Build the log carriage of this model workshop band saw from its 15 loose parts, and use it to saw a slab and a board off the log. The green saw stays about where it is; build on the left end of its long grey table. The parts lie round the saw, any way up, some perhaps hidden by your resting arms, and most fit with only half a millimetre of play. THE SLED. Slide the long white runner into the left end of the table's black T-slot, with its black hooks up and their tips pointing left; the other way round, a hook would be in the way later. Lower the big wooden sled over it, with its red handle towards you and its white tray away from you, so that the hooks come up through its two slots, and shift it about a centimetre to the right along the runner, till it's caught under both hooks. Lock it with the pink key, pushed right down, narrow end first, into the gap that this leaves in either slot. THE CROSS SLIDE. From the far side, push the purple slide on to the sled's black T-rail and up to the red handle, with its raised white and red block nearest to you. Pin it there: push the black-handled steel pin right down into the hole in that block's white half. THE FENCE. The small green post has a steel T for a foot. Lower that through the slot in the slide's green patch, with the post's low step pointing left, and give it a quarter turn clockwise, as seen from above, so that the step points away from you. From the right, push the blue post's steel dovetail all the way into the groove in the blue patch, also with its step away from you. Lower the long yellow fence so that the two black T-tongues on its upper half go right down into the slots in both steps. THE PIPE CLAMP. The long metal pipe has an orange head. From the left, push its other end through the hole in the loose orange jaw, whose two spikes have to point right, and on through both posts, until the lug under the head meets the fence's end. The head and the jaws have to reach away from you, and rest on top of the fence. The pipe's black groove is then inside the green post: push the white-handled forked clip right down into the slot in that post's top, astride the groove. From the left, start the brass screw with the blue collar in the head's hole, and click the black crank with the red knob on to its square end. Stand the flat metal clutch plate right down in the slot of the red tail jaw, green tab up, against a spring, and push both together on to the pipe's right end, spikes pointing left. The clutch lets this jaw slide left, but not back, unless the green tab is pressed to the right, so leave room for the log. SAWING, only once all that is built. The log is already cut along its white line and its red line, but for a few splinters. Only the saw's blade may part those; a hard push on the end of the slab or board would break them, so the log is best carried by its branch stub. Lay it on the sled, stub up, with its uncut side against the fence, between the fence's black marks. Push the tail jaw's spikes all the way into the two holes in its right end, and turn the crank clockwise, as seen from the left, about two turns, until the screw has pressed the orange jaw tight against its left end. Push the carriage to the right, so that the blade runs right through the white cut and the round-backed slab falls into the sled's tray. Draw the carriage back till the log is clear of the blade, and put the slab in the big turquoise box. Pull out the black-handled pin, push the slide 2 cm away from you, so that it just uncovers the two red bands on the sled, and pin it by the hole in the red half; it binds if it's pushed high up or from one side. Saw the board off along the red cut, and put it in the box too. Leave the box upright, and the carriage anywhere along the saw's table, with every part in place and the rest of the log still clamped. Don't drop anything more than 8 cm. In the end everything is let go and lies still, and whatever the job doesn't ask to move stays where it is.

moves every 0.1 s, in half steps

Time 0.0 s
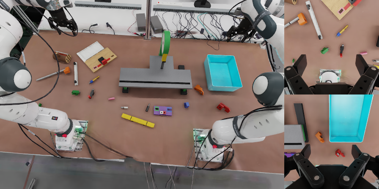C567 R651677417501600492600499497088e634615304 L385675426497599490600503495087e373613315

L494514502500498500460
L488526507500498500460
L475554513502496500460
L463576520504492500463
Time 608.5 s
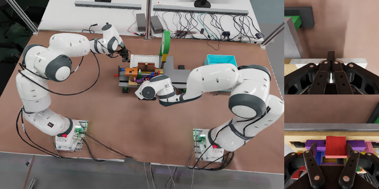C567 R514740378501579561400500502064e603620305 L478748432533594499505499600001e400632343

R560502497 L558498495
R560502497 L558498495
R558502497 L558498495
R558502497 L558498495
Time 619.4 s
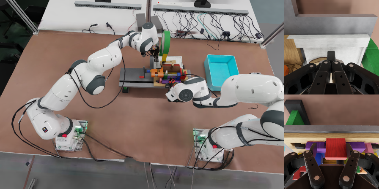C567 R563741375502579562400500502064e625612283 L538742430528596502503497600001e430671348

R482498505 L516498503496500490500
R482498507 L504510504496500492500
R482496507 L500518502496500494500
R482496507 L498528500494500496500
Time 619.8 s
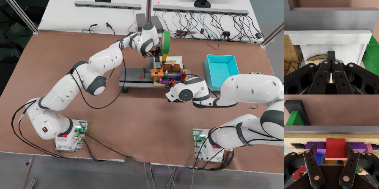C567 R563741375502579561400500502064e625612283 L540744430530595502503497600001e431674348

R482496507 L494534498494502496500
R478496507 L490524499494502496500
R474496507 L486512501496502496500
R470498505 L480504499496502496500
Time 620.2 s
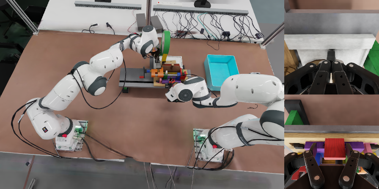C567 R562741376501579562400500502064e625612283 L540747431531595502502497600001e431675349

R470498505 L474504497494502496500
R470500505 L472504493494504498500
R470500505 L470504492494504500500
R470500507 L465504490494506502500
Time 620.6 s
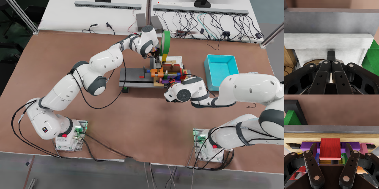C567 R559741375501579562400500502064e624612284 L540747432532595503501496600001e431674349

R472498507 L461504490494506504500
R472498507 L457504490494506506500
R470498505 L451506490494506508500
R470498505 L447506491495506510500
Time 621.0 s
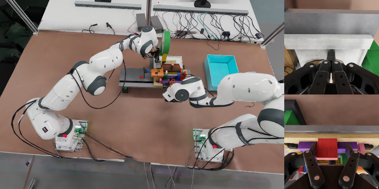C567 R558741376502579562400501503064e623612285 L540747431532595503501497600001e430674348

R464498506 L443506491495506512500
R458498504 L439506491495506514500
R450498504 L435506491495506516500
R444496505 L431506489495506518500
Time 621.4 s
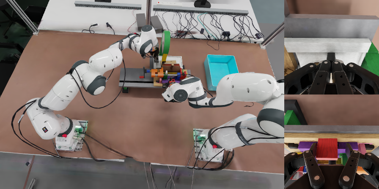C567 R558741376504578562400502504064e623612285 L538747432530595503500497600001e430673348

R436496505498496504500 L431506489495506518500
R430496505498496506500 L429508490495506520500
R428496504498494506500 L425508490495506520500
R424496504498494506500 L421508490495506522500
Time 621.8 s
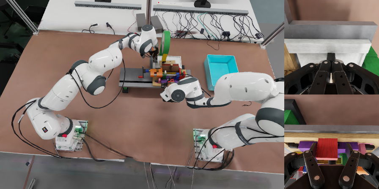C567 R556741376505578562400503505064e622612287 L535747432526597502501497600001e430672348

R422496504496494506500 L418508492495504522500
R418496504496496508500 L416508492495504524500
R416496504496494508500 L414508492495504524500
R414498502496494508500 L412508492495502526500
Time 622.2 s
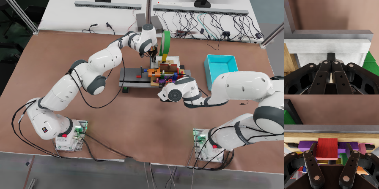C567 R552741376505578562400503505064e620613289 L531747432521598502502497600001e430671348

R414498502496494506500 L412508492495502526500
R414496502496494506500 L409508491495502526500
R414496502496494506500 L409510491495500526500
R414496502496494508500 L409510491495500526500
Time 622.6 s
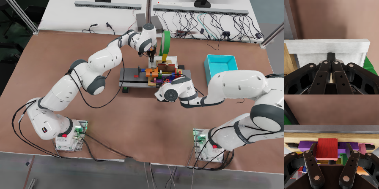C567 R547741376506578562400503505064e618613291 L526747432514599503504497600001e430670348

R412496502496492508500 L409510491495500526500
R412496502498492508500 L409510491493498526500
R412496502498494508500 L407510491493498526500
R412496502496494508500 L407510491493498524500
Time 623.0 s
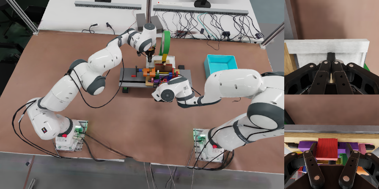C567 R542741377505578563400503505064e615614293 L521747432507600503504496600000e430669347

R412496502496494508500 L409510491493498524500
R412496502496494508500 L409510489493498520500
R412496502496494508500 L407510489495498516500
R410496502496494508500 L407510489495498514500
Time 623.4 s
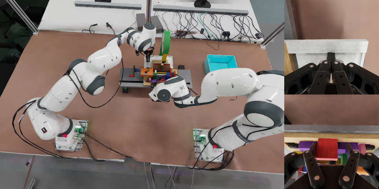C567 R537742377506578563400503505064e613615296 L517747433502600504503496600000e430667347

R408496503496494508500 L405510489495500512500
R406496503496494508500 L403510487493500510500
R408496503496494508500 L405508487493502510500
R408496503496494508500 L405508485493504510500
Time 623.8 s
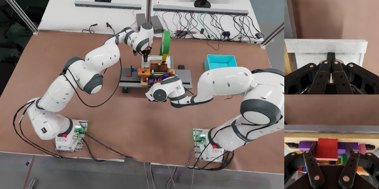C567 R532742377506578563400503505064e611616298 L511747433501600504502496600001e428662345

R410496502496494508500 L407508485492504508500
R412496502496494508500 L409508485494504508500
R412496502496494508500 L409508485494504506500
R412496502496494508500 L409508483494506506500
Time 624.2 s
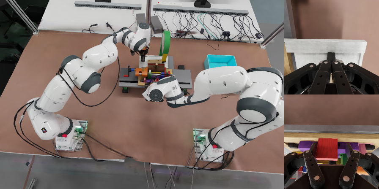C567 R527742377506578563400503505064e608617300 L506748434500600504501496600001e426657344

R410496502496494508500 L407508483492506506500
R410496502494494508500 L407508481492506508500
R410496502494494508500 L407508481492504506500
R412498502496494508500 L409508481494504506500
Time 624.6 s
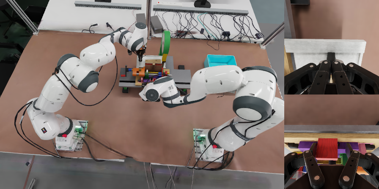C567 R522742377505578563400503505064e605619302 L501748434500600504501496600001e425653343

R412498502496492506500 L409508481494504506500
R412498502496492506500 L409508479492506506500
R412496502494494506500 L409508479492506506500
R412496502494494506500 L409508479492506506500
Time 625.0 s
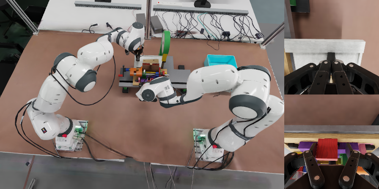C567 R517742377506577563400503506064e603621304 L496748435499600504502496600001e423650342

R412496502494492506500 L409508479492504504500
R412496502496492506500 L409508477492504504500
R412496502496492506500 L409508477492504504500
R412496502496492506500 L411508474492506504500
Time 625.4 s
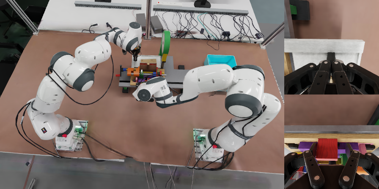C567 R512742377506577563400503506064e600622306 L491748435499600504501496600001e421647341

R414496502494492506500 L411508474492506504500
R424498504494492506500 L421508476492504502500
R426498504494492506500 L423508476492504502500
R428498504494490506500 L425508474492504502500
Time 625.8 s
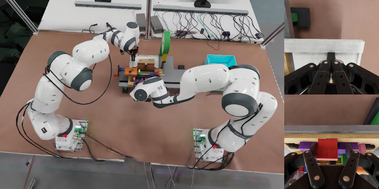C567 R508742377506577563400502506064e598624307 L487748435498600504501496600001e420645341

R430498503494490506500 L427508474492506502500
R434496503494490506500 L431508473492506502500
R434496503494492506500 L431508473492504502500
R432496503494492506500 L429508474492504502500
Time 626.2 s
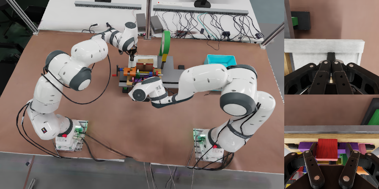C567 R505742377505577563400502506064e596625308 L485748435499600504501496600001e419643340

R432496503494492504500 L429508476492504502500
R436496503494492504500 L433508475492504502500
R442496503494490504500 L439508475492506502500
R446496503494490506500 L443508475492506502500
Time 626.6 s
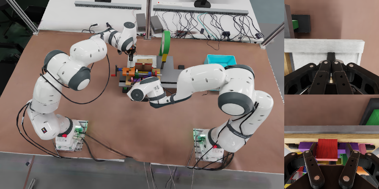C567 R503742377506578563400503506064e595626309 L483748435498600504501496600001e418642340

R448496503494490506500 L445508475492506502500
R450496502496492506500 L447508475492504502500
R450496502496492506500 L447508475492504502500
R450496502496492506500 L447508475492504502500
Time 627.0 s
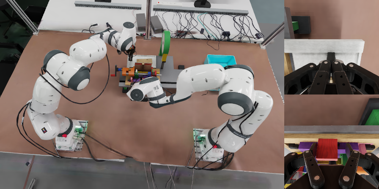C567 R503742377506578563400502506064e595626309 L482748435499600504502496600001e418642340

R454496502496492506500 L451508474492502502500
R456496504496492506500 L455508474492502502500
R458498504496492506500 L457508474492502502500
R460498504496492506500 L457508474492502502500
R460498504496492506500 L457508474492502502500
R460498504496492506500 L457508474492502502500
R460498504496492506500 L457508474492502502500
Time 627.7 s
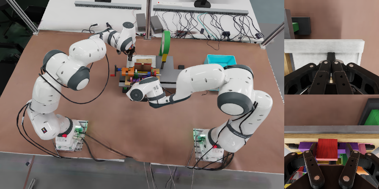C567 R502742377505578563400502506064e594626309 L481748435498600504503496600001e417641340

R460498504496492506500 L457508474492502502500
R462498504496492504500 L461508474492502502500
R470498503496494504500 L467510476494500502500
R482498505 L479512479
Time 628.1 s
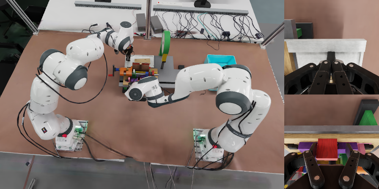C567 R498741377502578562400500503064e594627310 L477747434498600502503498600001e415639339

R490498504 L489514483
R496498504 L493514486
R498498502 L495516486
L495516486
L495514486
